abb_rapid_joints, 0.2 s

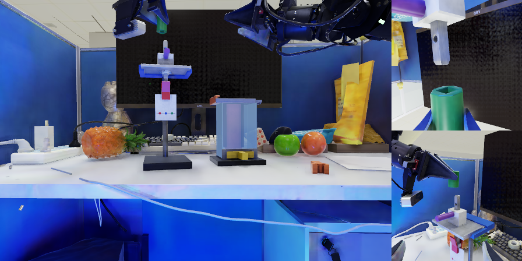R joints 11 95 51 64 -46 13, 416 -97 299, 52 83 22, 85 -53 1, 66. L joints -23 107 113 -26 11 -172, 518 67 354, 77 -52 -36, 57 82 4, 24. Camera -38 -13 99, 100 0 -2, 0 -100 -1
T_ROB_R: MoveAbsJ [11.0,94.8,51.0,64.3,-45.8,13.1], vmax, fine, tool0;
T_ROB_R: g_MoveTo 65.8;
T_ROB_L: MoveAbsJ [-22.7,107.4,112.9,-26.2,10.7,-171.8], vmax, fine, tool0;
T_ROB_L: g_MoveTo 23.7;

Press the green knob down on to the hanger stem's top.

T_ROB_R: g_MoveTo 65.6;
T_ROB_L: MoveAbsJ [-23.6,108.3,113.1,-24.1,9.4,-173.6], vmax, fine, tool0;
T_ROB_L: g_MoveTo 12.8;
